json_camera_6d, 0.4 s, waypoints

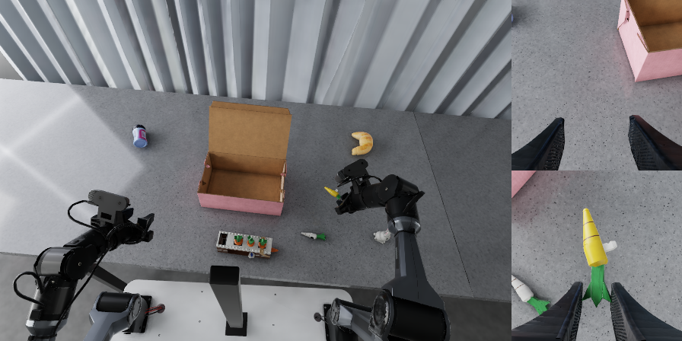R 255 88 810, -25 20 95, 86 -41 31, 21. L -292 114 704, 18 -23 96, 96 24 -12, 50. Camera 834, 3 -56 -83
{"right": {"position": [0.255, 0.088, 0.810], "rotation": [-0.451, -0.890, 0.065, 0.856, -0.410, 0.314], "gripper": 0.021}, "left": {"position": [-0.292, 0.114, 0.704], "rotation": [0.205, -0.942, -0.265, 0.963, 0.242, -0.118], "gripper": 0.050}}

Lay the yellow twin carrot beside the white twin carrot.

{"right": {"position": [0.203, 0.206, 0.791], "rotation": [-0.639, -0.755, -0.147, 0.659, -0.636, 0.402], "gripper": 0.014}, "left": {"position": [-0.292, 0.114, 0.704], "rotation": [0.205, -0.942, -0.265, 0.963, 0.243, -0.117], "gripper": 0.050}}
